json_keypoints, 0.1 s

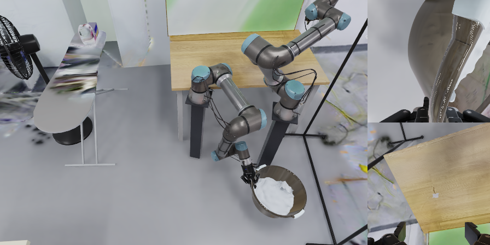R 377 -346 1148, 51 -1 -86, -2 100 -3, 87. L -385 -191 346, -55 -46 -70, 2 -85 53, 19. Camera -1302 52 2027, 62 17 -77, 25 -97 0
{"right": {"points": [316.5, -344.6, 1251.0, 378.2, -399.8, 1149.0, 376.2, -292.6, 1146.1]}, "left": {"points": [-319.2, -136.2, 430.2, -384.3, -207.5, 356.4, -385.2, -174.8, 335.7]}}

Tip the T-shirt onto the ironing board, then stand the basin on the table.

{"left": {"points": [-340.1, -96.0, 490.2, -405.4, -160.7, 412.5, -406.1, -143.8, 401.6]}}
